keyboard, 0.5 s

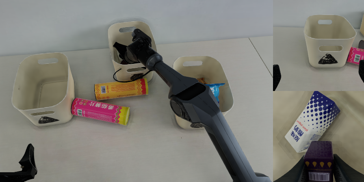R -35 666 637, -19 80 58, 81 46 -37, 33. L -333 537 178, -14 29 95, 98 -7 16, 105. Camera 728, 0 82 57, 100 0 0

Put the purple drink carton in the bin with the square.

R> f4 l1 x33
